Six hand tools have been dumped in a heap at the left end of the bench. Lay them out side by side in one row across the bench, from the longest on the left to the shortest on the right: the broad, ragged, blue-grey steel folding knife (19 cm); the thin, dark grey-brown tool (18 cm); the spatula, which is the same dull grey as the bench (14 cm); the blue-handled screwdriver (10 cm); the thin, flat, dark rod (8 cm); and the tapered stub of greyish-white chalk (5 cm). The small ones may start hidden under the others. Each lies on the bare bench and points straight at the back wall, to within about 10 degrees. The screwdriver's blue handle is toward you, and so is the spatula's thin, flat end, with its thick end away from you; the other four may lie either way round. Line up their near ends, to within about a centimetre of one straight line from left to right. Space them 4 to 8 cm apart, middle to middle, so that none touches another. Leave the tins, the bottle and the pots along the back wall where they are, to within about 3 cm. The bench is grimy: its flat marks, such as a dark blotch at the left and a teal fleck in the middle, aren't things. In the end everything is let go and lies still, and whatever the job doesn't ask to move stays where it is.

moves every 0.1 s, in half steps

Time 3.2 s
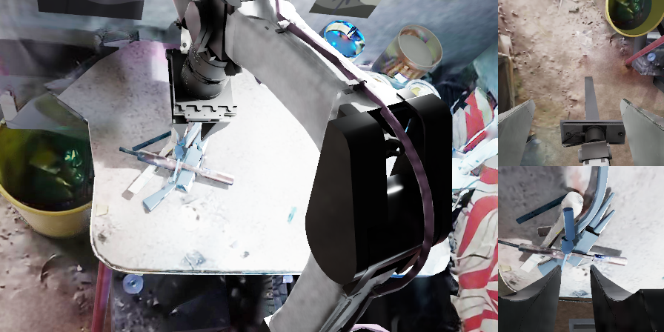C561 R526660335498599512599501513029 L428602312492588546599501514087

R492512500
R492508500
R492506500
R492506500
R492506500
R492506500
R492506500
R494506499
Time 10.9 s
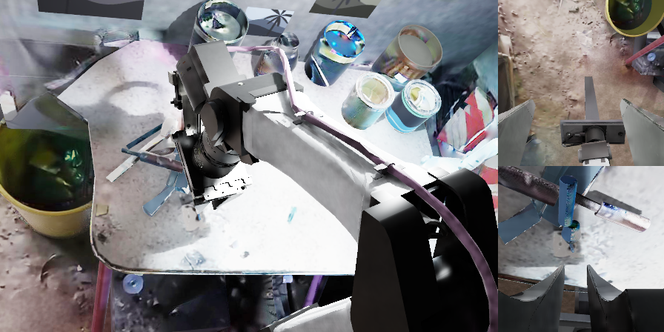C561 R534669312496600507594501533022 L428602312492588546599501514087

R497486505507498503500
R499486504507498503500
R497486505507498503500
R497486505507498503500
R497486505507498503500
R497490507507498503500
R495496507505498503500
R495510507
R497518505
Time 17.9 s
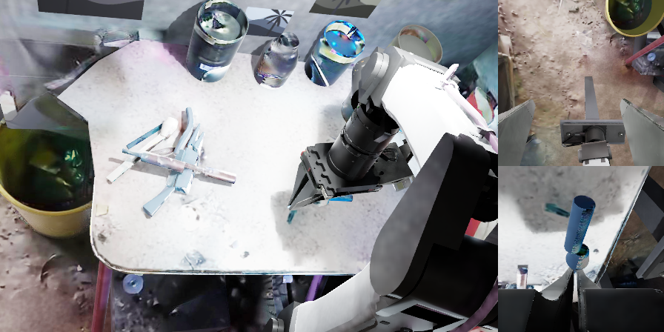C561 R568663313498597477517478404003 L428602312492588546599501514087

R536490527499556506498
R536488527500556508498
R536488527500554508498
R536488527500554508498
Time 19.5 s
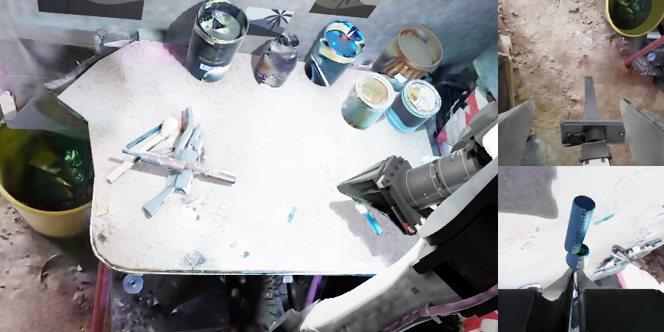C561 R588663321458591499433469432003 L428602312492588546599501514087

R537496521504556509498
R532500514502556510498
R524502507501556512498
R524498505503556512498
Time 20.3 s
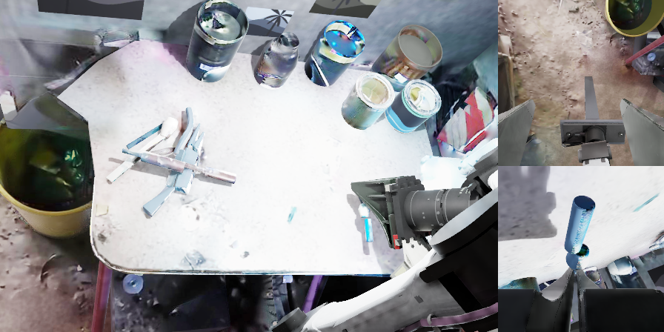C561 R595669323457587523412466467003 L428602312492588546599501514087

R513508503503524503498
R510508500501518504498
R508508498499514504498
R510508498498510502498
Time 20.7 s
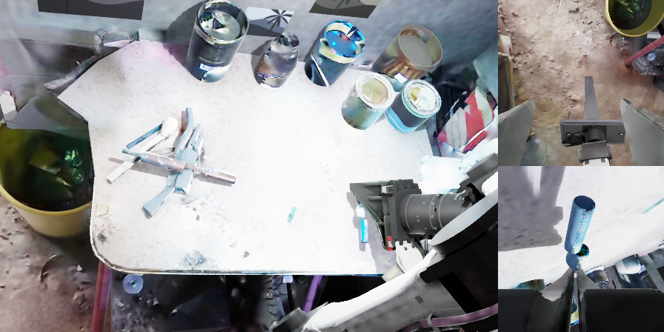C561 R596671324458587526411466471003 L428602312492588546599501514087

R507512496498510502498
R507514496499508504498
R505512495497508505498
R507510496499508504498
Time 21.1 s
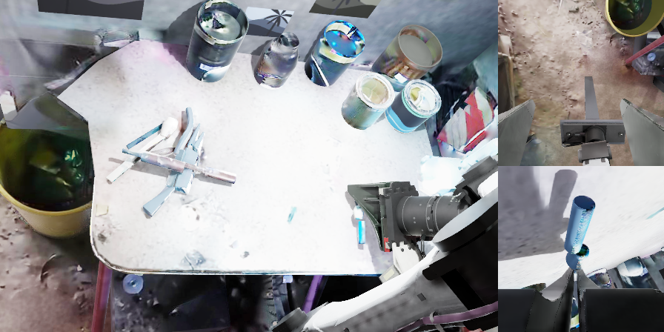C561 R596673324458587526411466471003 L428602312492588546599501514087

R507506496498508502498
R507502496498508502498
R507500496498508502498
R507500496498508502498
R507500496498508502498
R507500496498508502498
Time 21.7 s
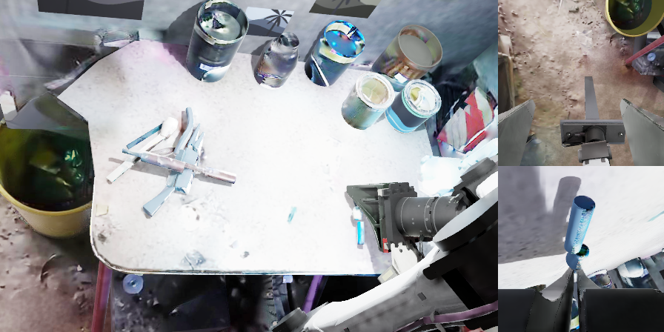C561 R596674324458587526411466471003 L428602312492588546599501514087

R507500496498508502498
R505500497498508502498
R505498497498506502498
R506498499498506502498
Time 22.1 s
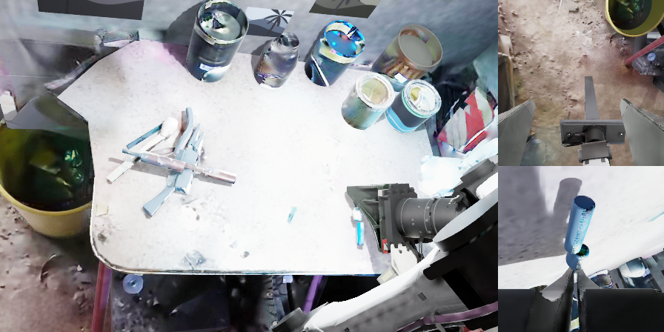C561 R596674324458587527410465473003 L428602312492588546599501514087

R506498499
R506498499
R506498499
R506500499
R506502499
R504504499
R504504499
R504504499500504502518
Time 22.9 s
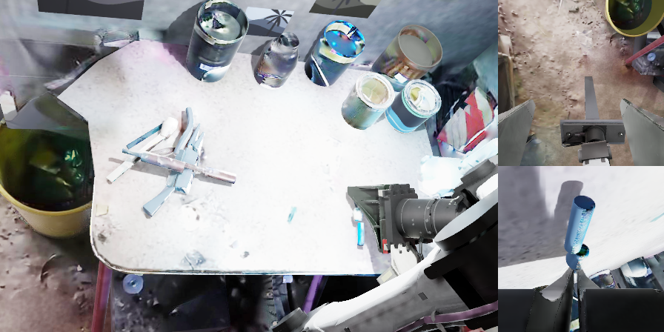C561 R596674324458587527410465473005 L428602312492588546599501514087

R503502497500504502518
R502502498500502502514
hold
hold
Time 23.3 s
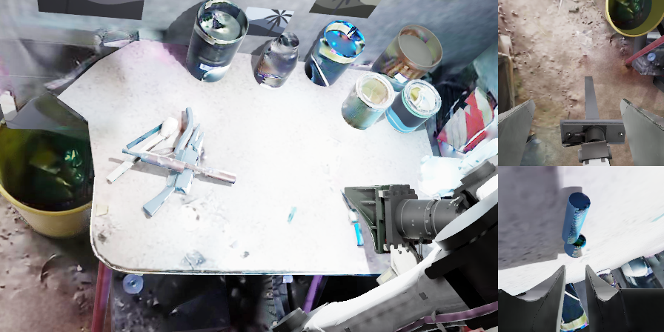C561 R596674324458587527410465474020 L428602312492588546599501514087

hold
R502488498498502500507
R502476498498502500507
R502444500500500500510
R508414507503500495506
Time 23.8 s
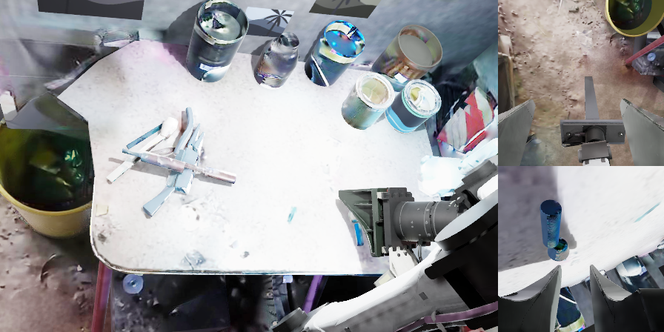C561 R593672321453585523412458476030 L428602312492588546599501514087

R503398516507492486508
R494398520508484482505
R465420518506472480500
R444440516503462477500
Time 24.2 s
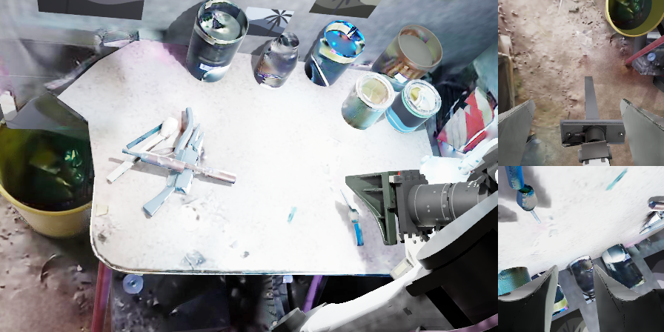C561 R589660323454586520413461469035 L428602312492588546599501514087

R431458513503456475500
R429468511503454475500
R426478508501454475500
R423484502501454477500
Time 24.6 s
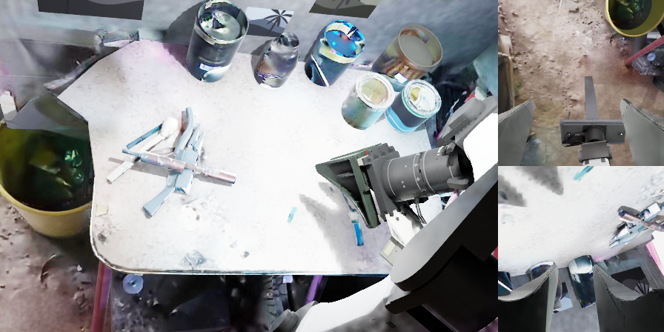C561 R576656325457590510420468449035 L428602312492588546599501514087

R424488498501454477500
R425490494502454479500
R427492493502454479500
R427494495504454479500
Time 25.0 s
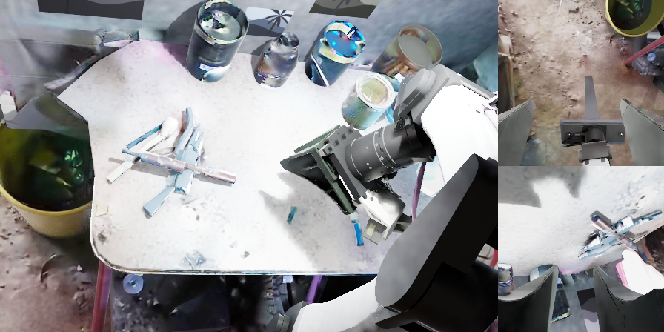C561 R562656326463593500433473431035 L428602312492588546599501514087

R427492495506454478500
R428490499508454480500
R431490503510454479500
R430488507512454479500
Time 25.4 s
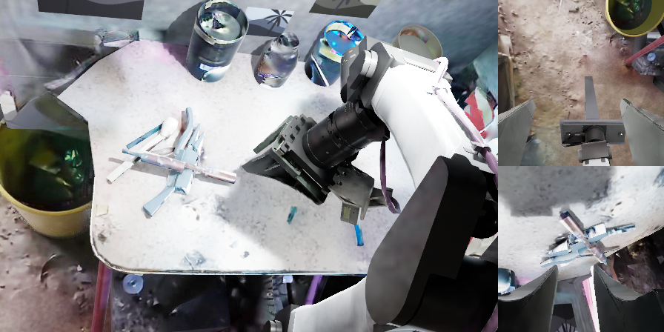C561 R548657324470595491451477416035 L428602312492588546599501514087

R429486513514454481500
R429484521516454480500
R427486522519456482500
R425490522517456482500
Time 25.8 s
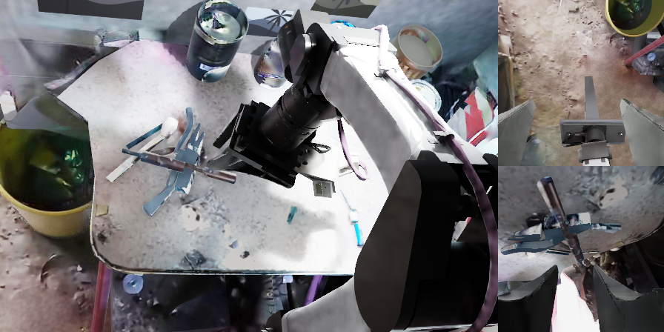C561 R535656325479597489473484405035 L428602312492588546599501514087

R451490519513470485500
R457492519515474486500
R460494521515476486500
R453494520516474488500
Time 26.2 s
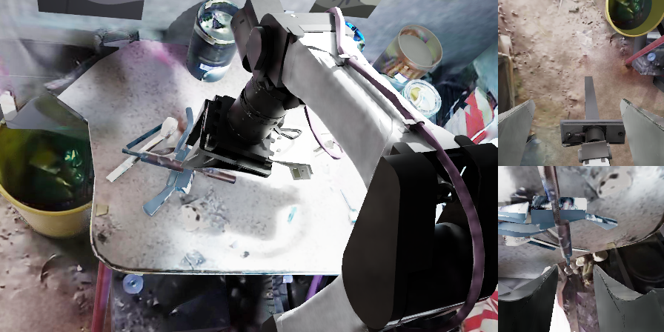C561 R526657325485598490487488402035 L428602312492588546599501514087

R466502522516480488500
R479508519516486488500
R487510517516490488500
R492512510512492489500
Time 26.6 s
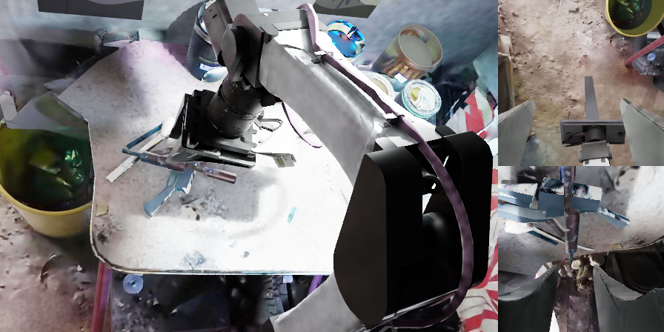C561 R522658327488599496494495400035 L428602312492588546599501514087

R494514501508494488500
R500518498506496489500
R502520500506496489500
R504520499504498489500
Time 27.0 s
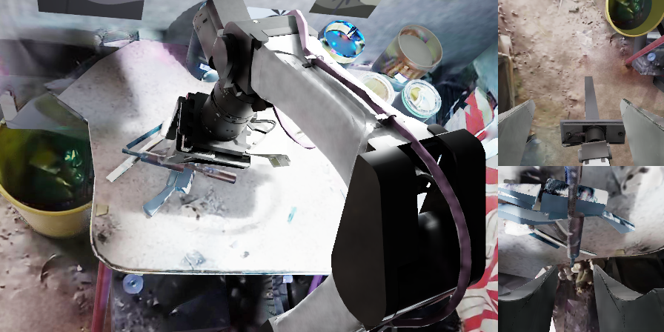C561 R521661327490600498496497400035 L428602312492588546599501514087

R503516497504498491500
R502510498504498491500
R502504500503498493500
R500500500503498493500
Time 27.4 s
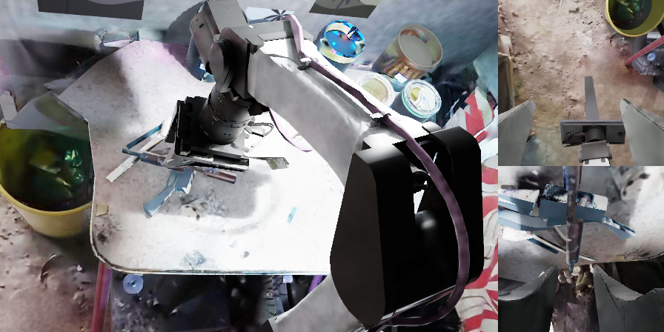C561 R521662327492600498496498400035 L428602312492588546599501514087

R500500502503498493500
R500500502503498493500
R498506502505498495500
R497510503505498495500
R496524499503498495500
R497532497501498494500
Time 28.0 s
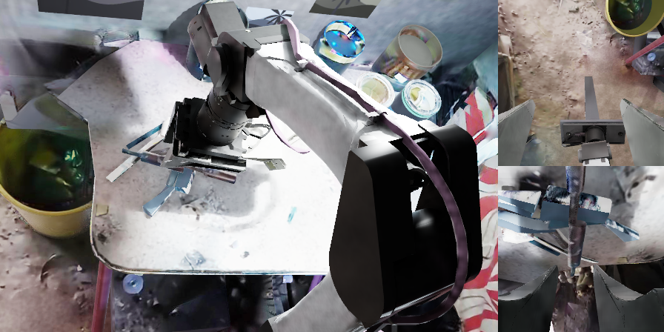C561 R521665328491600499496499400035 L428602312492588546599501514087

R499534494501498494500
R499522494501498494500
R499516496503498493500
R498516498503498493500
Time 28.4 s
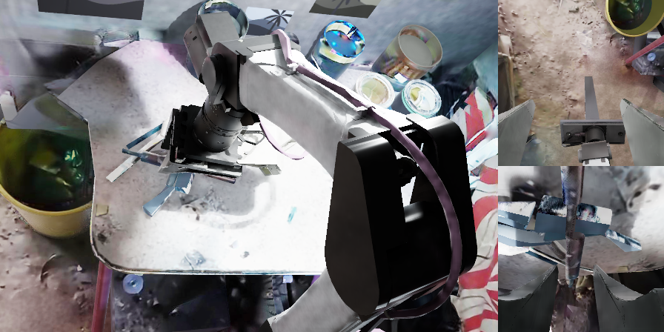C561 R521668327492600499496498400035 L428602312492588546599501514087

R500520498501498494500
R500522498501500494500
R500518498503500493500
R500514498503498493500
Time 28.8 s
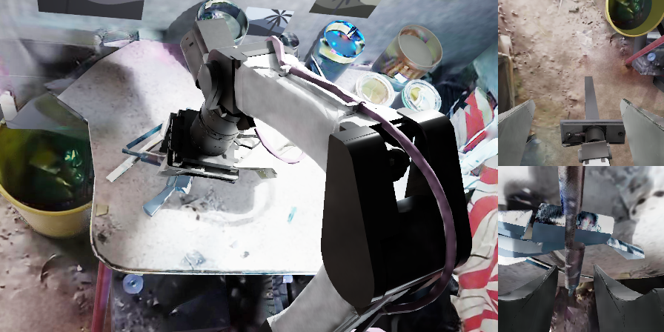C561 R520671327492600498496498400035 L428602312492588546599501514087

R500512498503498493500
R502508500503498493500
R502506498501498494500
R502504500503498495500
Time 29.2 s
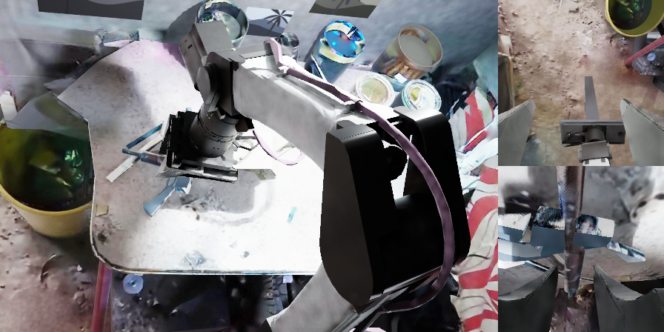C561 R520672327492600498496498400035 L428602312492588546599501514087

R502502500503498495500
R502502500503498495500
R500500500503498495500
R500500500503498495500
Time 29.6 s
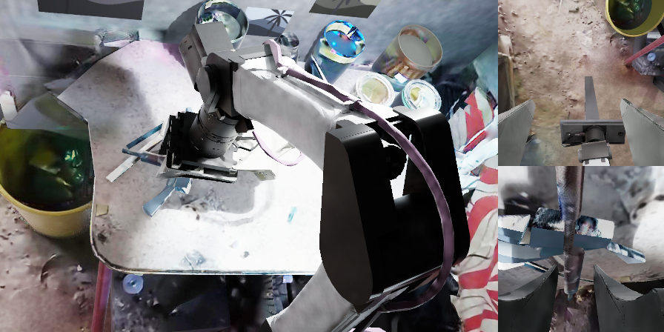C561 R520672327492600498496498400035 L428602312492588546599501514087

R500500500503498495465
R500500500503498495465
R500500500503498495484
R502500500503498495485
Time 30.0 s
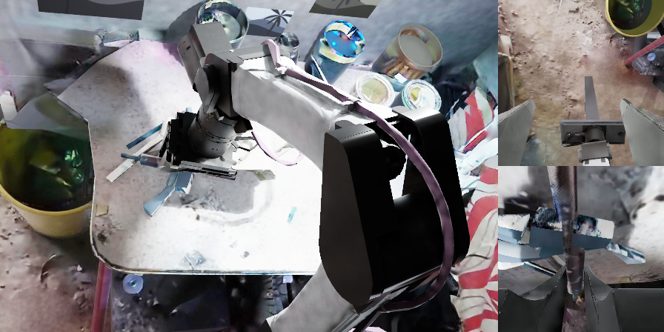C561 R520673327493600499497498400016 L428602312492588546599501514087

R502500500501500496485
R502500502502500498485
R502492502
R502484502
R503458503
R501434504
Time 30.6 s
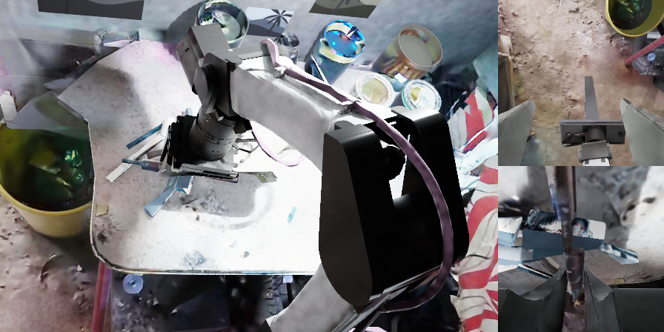C561 R521672324495600494497494400016 L428602312492588546599501514087

R503416516508490500490
R506408527515482505490
R519424522515468505490
R530442516513456503490
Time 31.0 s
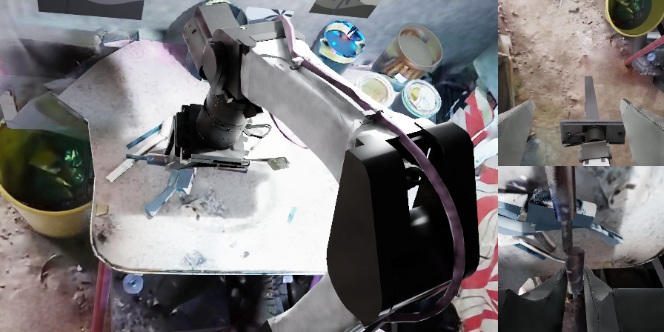C561 R523663324496600494505494400016 L428602312492588546599501514087

R544458513513450501490
R547464510513446501490
R551468508513444501490
R554472505513442501490
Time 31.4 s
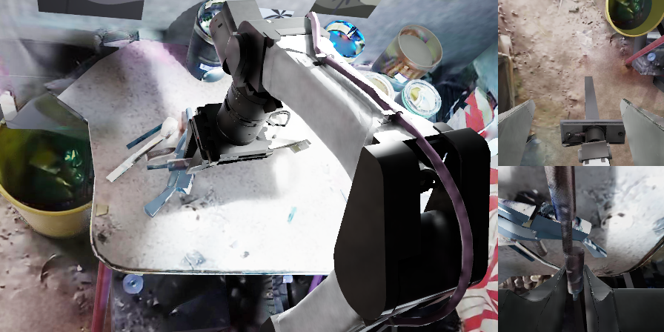C561 R530662324497600494528495404016 L428602312492588546599501514087

R558478502511440502490
R559484498510440500490
R560488495508440500490
R561492491508440500490
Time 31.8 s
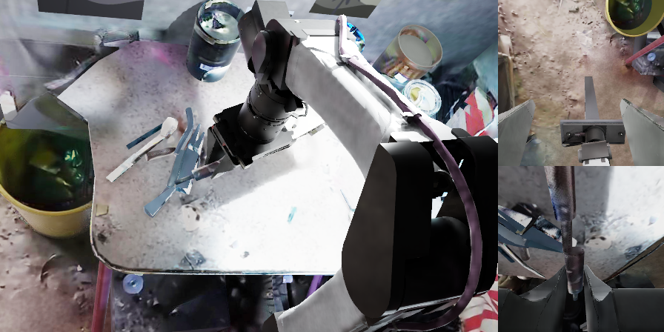C561 R538662323497600494553497415016 L428602312492588546599501514087

R563492490508440498490
R563492490510440498490
R564492492510440500490
R564494492508440500490
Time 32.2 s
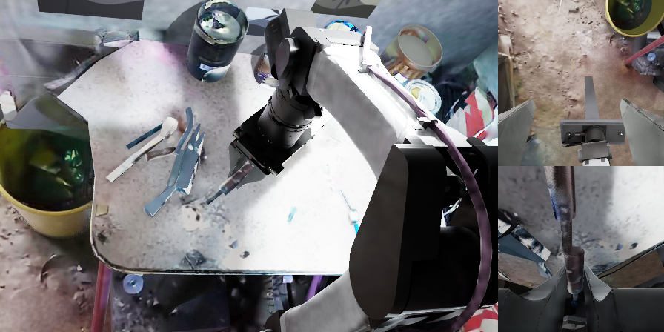C561 R546663321498600495573498432016 L428602312492588546599501514087

R564494492508440498490
R563494490508440498490
R563494490510440500490
R564494492510440500490
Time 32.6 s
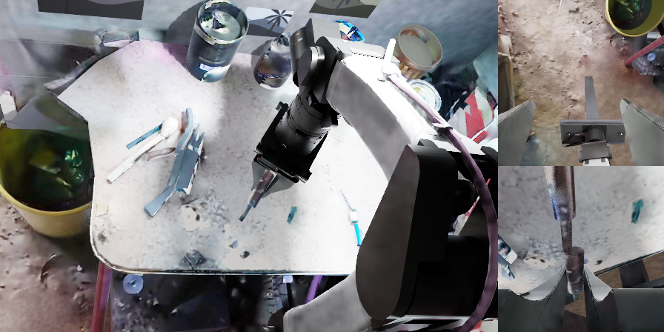C561 R555664319499600496588499453016 L428602312492588546599501514087

R560496493510440500490
R556496494508440500490
R550498495508440500490
R546502496508440500490
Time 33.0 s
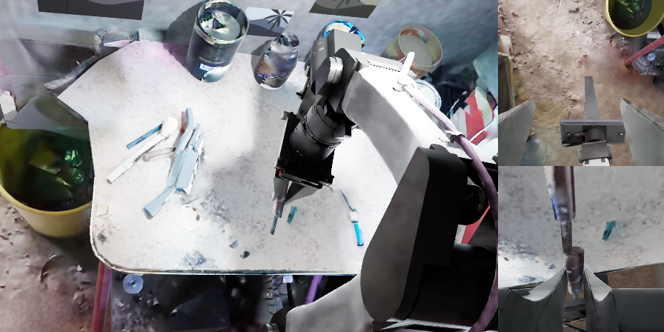C561 R562666317499600497598500479016 L428602312492588546599501514087

R540506497508442500490
R538508498508446500490
R529514500508458500490
R522518499506470501490
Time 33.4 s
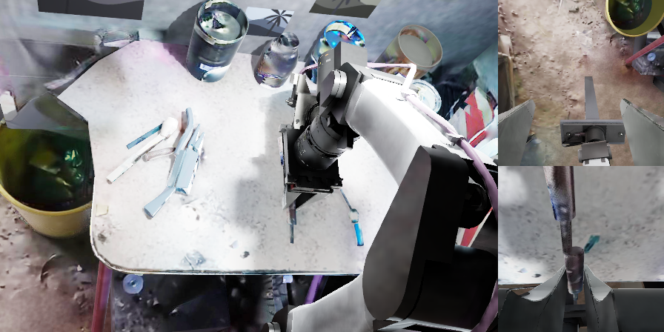C561 R567670316499600499600501502016 L428602312492588546599501514087

R515516501506480501490
R511508502505488503490
R508508500503492503490
R507510503503496503490
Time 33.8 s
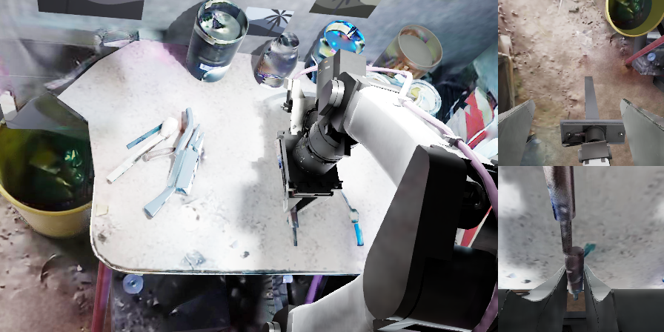C561 R568672316499600501600501508016 L428602312492588546599501514087

R504514501
R504516499
R503514497
R502512500
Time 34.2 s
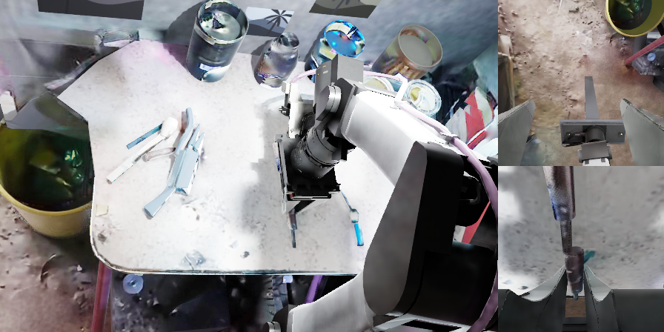C561 R568675316499600501600500509016 L428602312492588546599501514087

R502510502
R502508502
R502504500
hold
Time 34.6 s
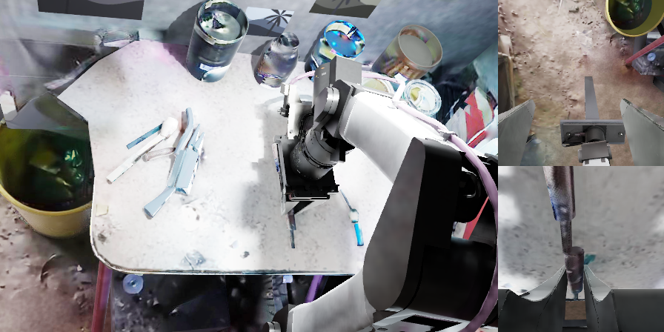C561 R568676316499600501600500509016 L428602312492588546599501514087

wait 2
R502500500500498502518
R502500500500498502518
R500500500500498502515
hold
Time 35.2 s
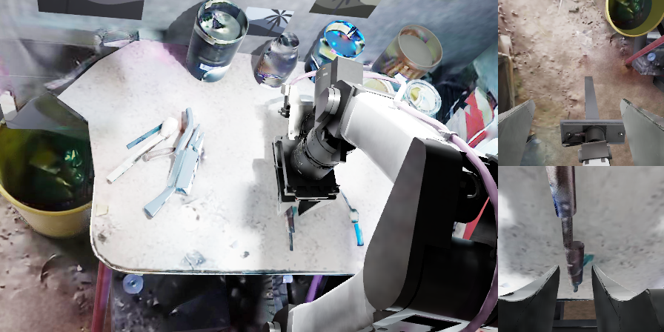C561 R569676316499600501600500510032 L428602312492588546599501514087

hold
hold
R500488500500500502507
R500476500500500502507
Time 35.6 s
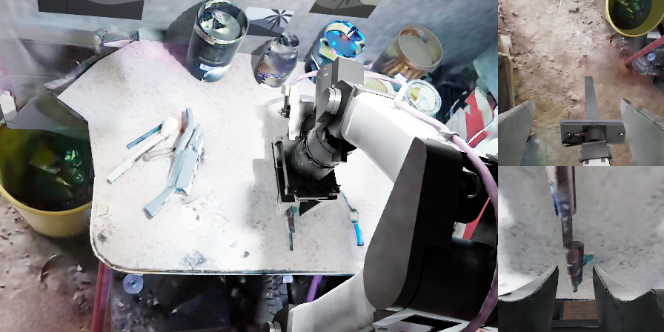C561 R569676316499600500600501510036 L428602312492588546599501514087

R497446505502502502510
R497416513506502501506
R473406535516506499507
R448410546522512497500
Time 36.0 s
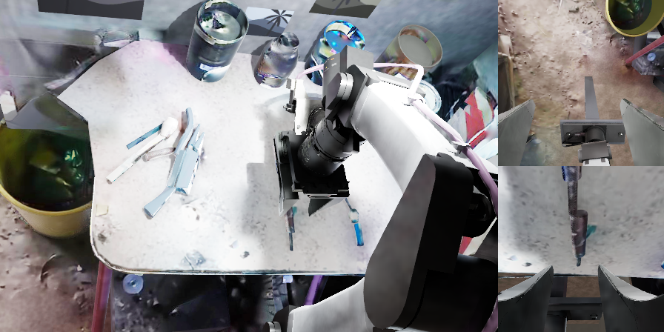C561 R567667314498600497600502509046 L428602312492588546599501514087

R424438539520516500506
R413456535518522500500
R408466530518526500500
R434470528516522499500
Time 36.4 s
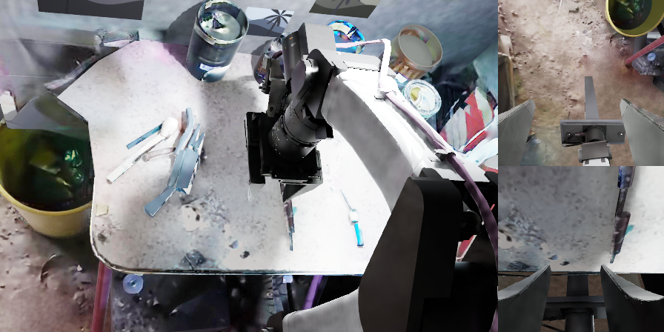C561 R554663316498600501600502505050 L428602312492588546599501514087

R434468528516524499505
R428468534518526498505
R411468535518526498500
R435474530516522499500
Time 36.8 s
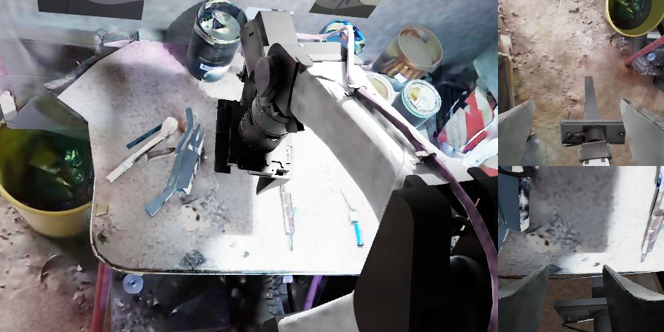C561 R543661318499600506600502497054 L428602312492588546599501514087

R437482530514524499500
R439488530514524497500
R433488531514524497500
R443486529514522497500
